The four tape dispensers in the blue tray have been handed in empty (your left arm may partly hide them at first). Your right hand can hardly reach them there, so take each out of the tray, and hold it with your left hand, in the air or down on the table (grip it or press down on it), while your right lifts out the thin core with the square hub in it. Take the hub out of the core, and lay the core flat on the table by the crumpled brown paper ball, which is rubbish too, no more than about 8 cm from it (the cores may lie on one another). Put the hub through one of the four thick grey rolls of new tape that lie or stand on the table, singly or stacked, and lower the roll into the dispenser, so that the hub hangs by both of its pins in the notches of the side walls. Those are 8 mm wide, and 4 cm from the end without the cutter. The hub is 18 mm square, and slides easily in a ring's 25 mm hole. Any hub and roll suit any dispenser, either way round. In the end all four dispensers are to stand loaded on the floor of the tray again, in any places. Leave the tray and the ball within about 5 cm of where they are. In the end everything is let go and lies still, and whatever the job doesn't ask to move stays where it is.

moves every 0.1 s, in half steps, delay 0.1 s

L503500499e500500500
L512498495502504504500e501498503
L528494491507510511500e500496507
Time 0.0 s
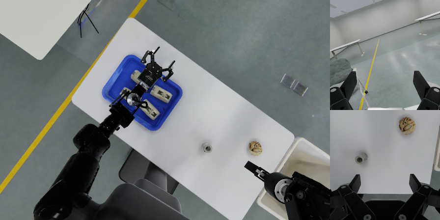C588 R590672199501600499419501558088e568560165 L504698320562500579425468558088e441661227

L547490484512518519500e500494512
L567486477519526527500e501490517
L584480468524534533500e503486523
L599480459531540542500e503482527
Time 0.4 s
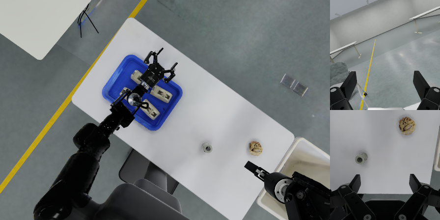C588 R590672199501600499419501558088e568560165 L508698318566502575431461562088e441661228

L610482449538546550500e502478532
L616486438547550558500e502476536
L617490428554556565500e503472539
L615496420565560571500e502468543
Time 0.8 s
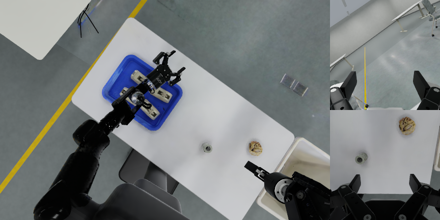C588 R590672199501600499419501558088e568560165 L520697313578506563452442565088e441659231

L609504414573562573500e503464546
L601512409582566577500e504460549
L588520406590568579500e504456549
L574526407599570580500e503452550
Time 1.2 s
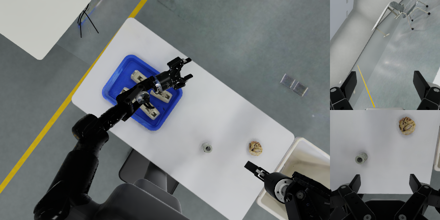C588 R590672199501600499419501558088e568560165 L533697304588516545487417554088e442655236

L558532406607574578500e503450550
L542536409613576576500e503446550
L527542411619580573500e501444549
L511546416622584568500e501440549
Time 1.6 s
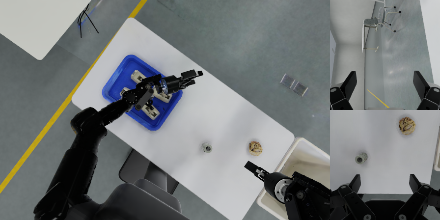C588 R590672199501600499419501558088e568560165 L541700293591530528527405516088e442650241

L493550417624590565500e502438548
L477554421623594559500e500436547
L460558423621600555500e500434544
L443562424617604553500e499434541
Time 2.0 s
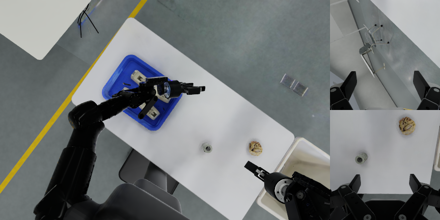C588 R590672199501600499419501558088e568560165 L542705282588546514547424454088e442643247

L427566427610608549500e498434538
L409568430604610548500e497434536
L391572433596612546500e497434533
L372572438587612545500e496434530
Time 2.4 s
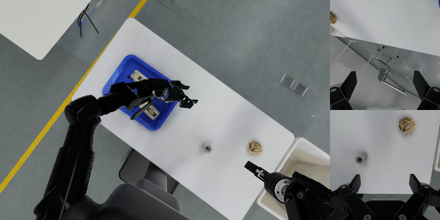C588 R590672199501600499419501558088e568560165 L536712274581558503534457416088e442636251

L357572443577612543500e495436527
L341570450568610543500e495438525
L331566455558606544500e494440522
L321560464549602543500e493442519
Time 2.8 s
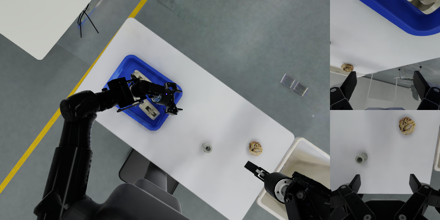C588 R590672199501600499419501558088e568560165 L522720266569572491498490401088e442630254

L317552471542596543500e494446518
L318544478534590541500e494450515
L324536484528582540500e493454512
L335528488521572536500e494458510
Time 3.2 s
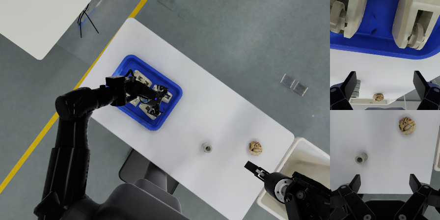C588 R590672199501600499419501558088e568560165 L503727261551584482462504408088e441624256

L349520492516564533500e495464509
L368514496513554529500e496468507
L390508497509542524500e497474505
L417504499506532517500e497480505
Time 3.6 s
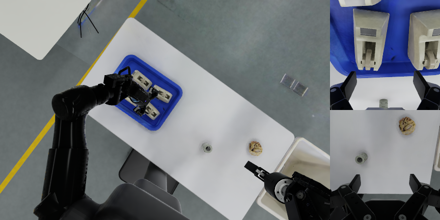C588 R590672199501600499419501558088e568560165 L484731259533592477437503422088e440620257

L443500501505522512500e496486502
L464500502502514508500
L477498503501508505500
L486498503
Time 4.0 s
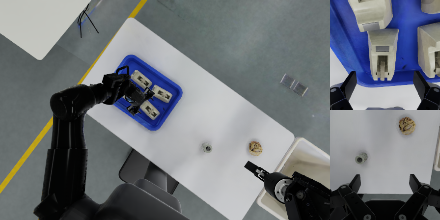C588 R590672199501600499419501558088e568560165 L478731259527593476432501427088e440618257

L492498502
L496498502
hold
hold
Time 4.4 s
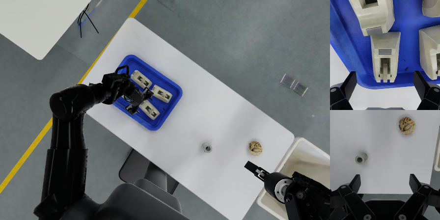C588 R590672199501600499419501558088e568560165 L477731259525594476430500428088e440618257

hold
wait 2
L505520499501500498485
L508540495501500498485
L510560494501500498489
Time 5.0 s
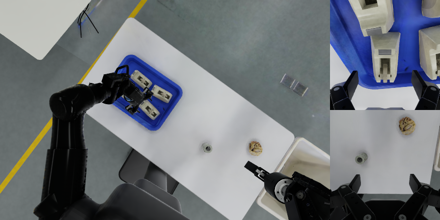C588 R590672199501600499419501558088e568560165 L477732259525594477430501428075e441619257

L513572489
L514574488e543568479
L515572486e544566477
L513560487498500499494
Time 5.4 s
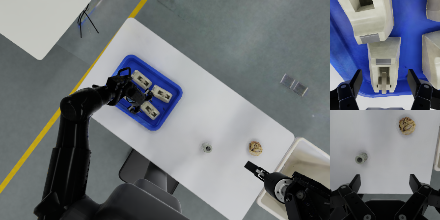C588 R590672199501600499419501558088e568560165 L478738259525594477430501428073e443624256

L510548487498500499494
L509534489498500499488
L505522491500500500490
L502516492500500500494
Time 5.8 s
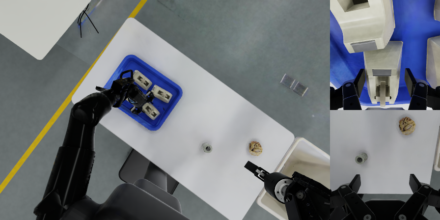C588 R590672199501600499419501558088e568560165 L479744258526594477431501428060e447630254

L501510494
L503508495
L502506497
L502504497
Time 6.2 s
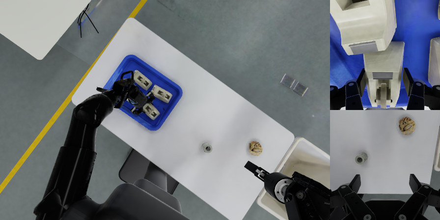C588 R590672199501600499419501558088e568560165 L479745257526594477431501428059e447631253

hold
hold
hold
hold
L499498502500500500460
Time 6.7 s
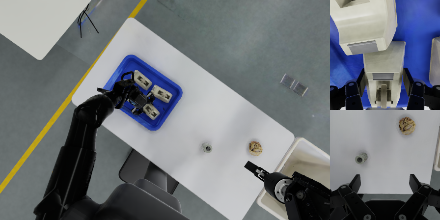C588 R590672199501600499419501558088e568560165 L480745257526594477431501428059e448632253

L499498502500500500460
L501498503500500500460
L501498503500500500460
L501498503500500500460
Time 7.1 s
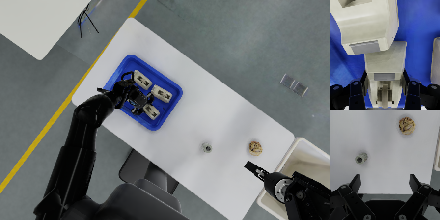C588 R590672199501600499419501558088e568560165 L479745257526594476430501428051e447631253

L502476501
L502454501
L511442493500498500490
L520436486501496498490
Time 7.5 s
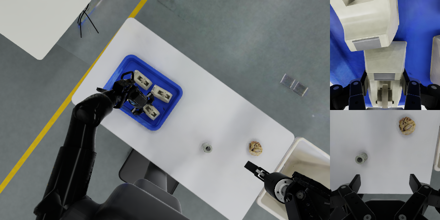C588 R590672199501600499419501558088e568560165 L480742257526594476431501428051e447628254

L532444473500492500490
L546452462500490500490e517442515
L556460452500486500490e524452510
L565468446500486500490
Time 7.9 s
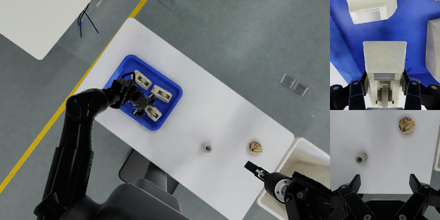C588 R590672199501600499419501558088e568560165 L484736254527594477433501426051e447622256

L569472439500484500490
L574476435500484500490
L575476433500484500490
L580476431500484500490
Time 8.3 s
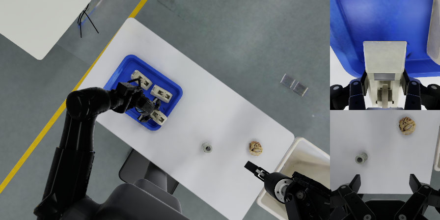C588 R590672199501600499419501558088e568560165 L491734247528594479438501421051e450618257

L580478431500484500490
L580482431500484500490
L581486430500484500490
L581488430500484500490
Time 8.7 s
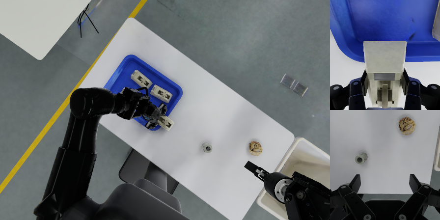C588 R590672199501600499419501558088e568560165 L499732241529594481443501418051e454617256

L581492430500484500490
L581494430500484500490
L582496428500482500490
L582498428499482502490
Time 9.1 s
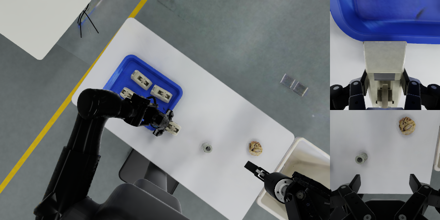C588 R590672199501600499419501558088e568560165 L510731233531594484449502414051e459619254

L577506429499484502490
L571512431497484501490e536546475
L557528443497488501490e528556472
L546542453498490499490
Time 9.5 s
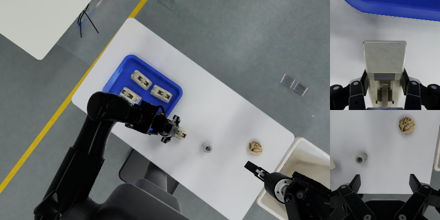C588 R590672199501600499419501558088e568560165 L517731227531594485454502411051e464622252

L532554466500492500490
L522556476
L515554483
L510550487e498554476
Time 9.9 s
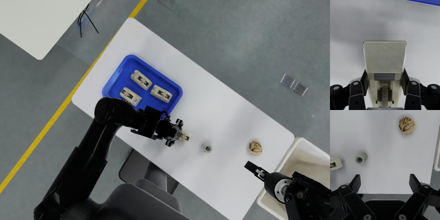C588 R590672199501600499419501558088e568560165 L521736224532594487457502410051e466628249

L509544489e494550478
L506538490
L503528490
L502526492
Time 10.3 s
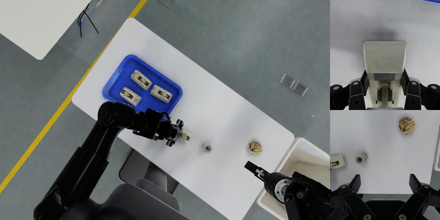C588 R590672199501600499419501558088e568560165 L522741223532594487458502409051e466634247

L501524491
L500522493
L502520492e489528487
L502516492e490524489
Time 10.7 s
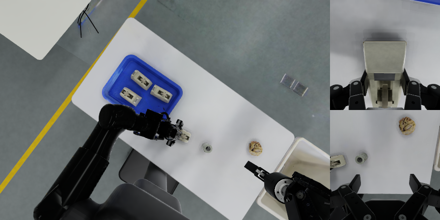C588 R590672199501600499419501558088e568560165 L522744223532594488458502409051e465637246

L502512492
L501508494
L501506494
L501504494
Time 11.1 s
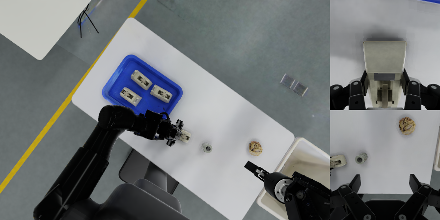C588 R590672199501600499419501558088e568560165 L522745223532594487458502409051e464638245

L500502496
L500500496
L500500496
hold
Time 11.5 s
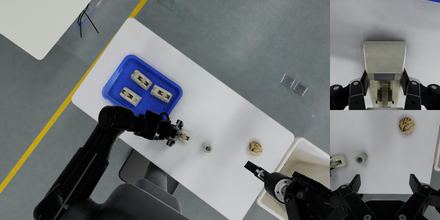C588 R590672199501600499419501558088e568560165 L522746223532594487458502409051e464639244

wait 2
R497506505e503504502
R484520519504502505500e509514508
R465540540510504511500e521528515
R443564564517510515500e534548525
R419588585522518522500e547570530
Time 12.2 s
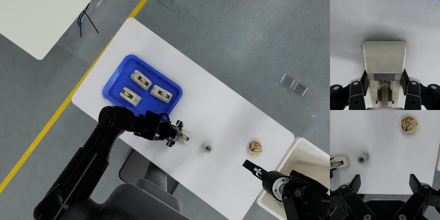C588 R588674201499600500419499559088e570562166 L522746222532594486458501409051e464639244

R396606601525528529500e558594535 L501498503
R378620611528542535500e567616535
R365626610527558541500e572638531
R361630606522574546500e573656522
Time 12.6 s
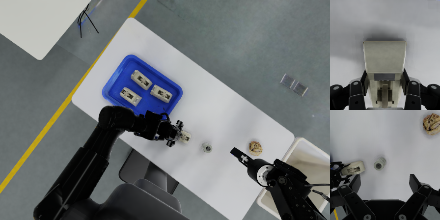C588 R577686211489599510425485565088e575571170 L522746222532594487458502409051e464639244

R365628590514590548500e571670510
R375624570501604549500e567680498
R387620545488616551500e558684481
R404614517474622552500e550684467
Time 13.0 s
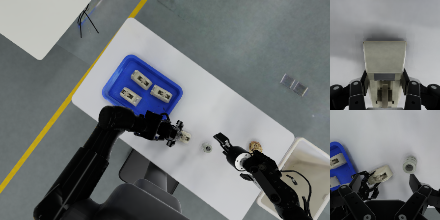C588 R561701222476594522453468582088e583589172 L522746222532594487458502409051e464639244

R416608492462624552500e538676455
R428600469452620550500e530664446
R438590452448610548500e519648441
R446576442447598545500e512628440
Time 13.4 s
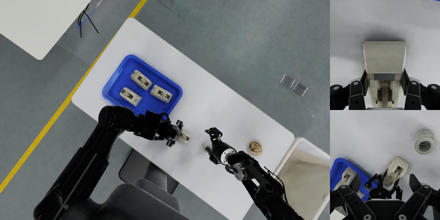C588 R551714222469592525500474596088e588608168 L522746222532594487458502409051e464639244

R455562443451582539500e507604446
R466544452461562530500e503578455
R479530464471542522500e501552468
R487518476480528514500
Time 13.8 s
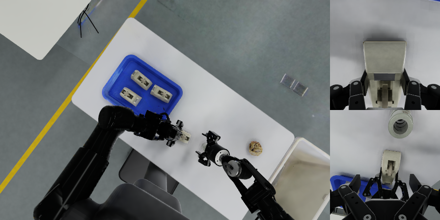C588 R545721215462590520534493594088e590621163 L522746222532594487458502409051e464639244

R493512484488518509500
R496506491492512505500
R499504495495506504500
hold
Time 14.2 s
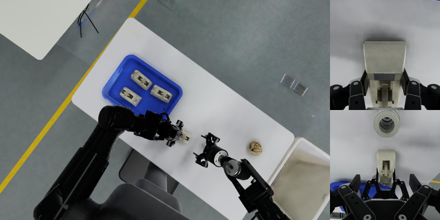C588 R544723212460590518542501591088e590624161 L522746222532594487458502409051e464639244

hold
hold
hold
hold
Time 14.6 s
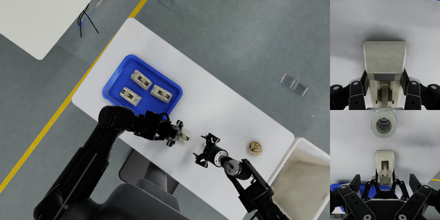C588 R544723212459590517544503590088e590625160 L522746222532594487458502409051e464639244

hold
hold
hold
hold
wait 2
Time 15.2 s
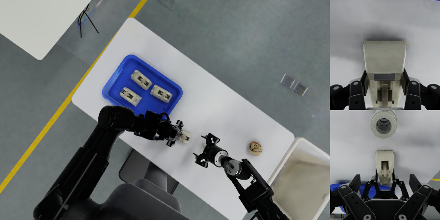C588 R544723212459589517543503590088e590625160 L522746222532594487458502409051e464639244

hold
hold
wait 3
R491506504500502500460
R483512509500502500460
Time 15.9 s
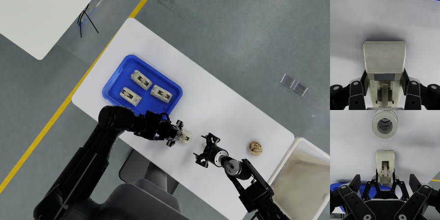C588 R544723212459590518543502590082e590624161 L522746222532594487458502409051e464639244

R475518511500500500460
R469522514500500500471
R464526514500500500483
R461528514500500500493
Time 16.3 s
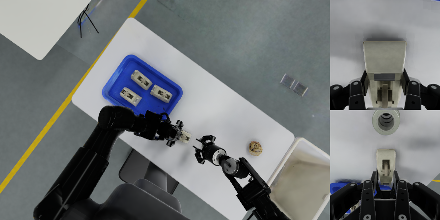C588 R542725213459590518543501590032e588626162 L522746222532594487458502409051e464639244

R461528514e471518529
R461528514e470518531
R461528514
R463528515
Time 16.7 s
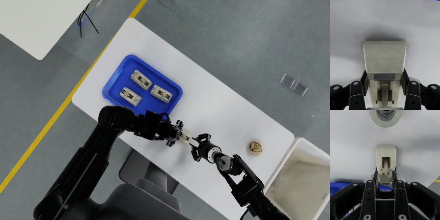C588 R537727215460590518543501590028e585628165 L522746222532594487458502409051e464639244

R470522512
R471522510
R472522509
R473520507
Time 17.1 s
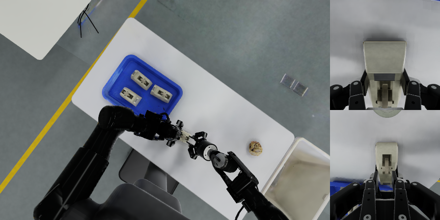C588 R534730217460590518543501590028e582630168 L522746222532594487458502409051e464639244

R475522506
R479522504
R483522501
R487522502
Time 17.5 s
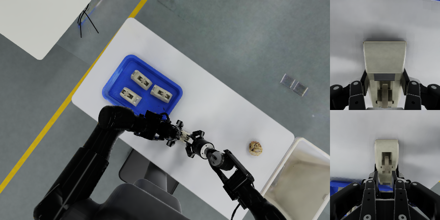C588 R531732218460590518543501590028e580632169 L522746222532594487458502409051e464639244

R488522500
R491520499
R492520498
R494520499
